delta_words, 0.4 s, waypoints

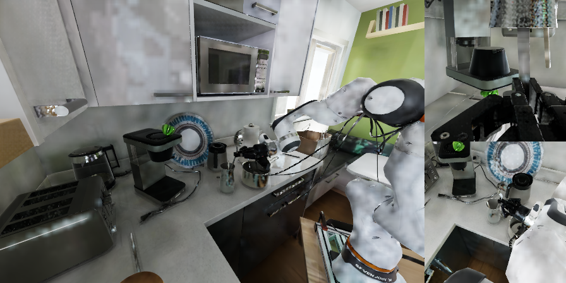R 132 342 713, -97 9 -22, 22 -1 -98, 12. Camera 564, 0 35 94, 100 0 0

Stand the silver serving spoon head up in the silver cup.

R right 2 down 13 away 3 ccw 1 tipleft 1 close 11
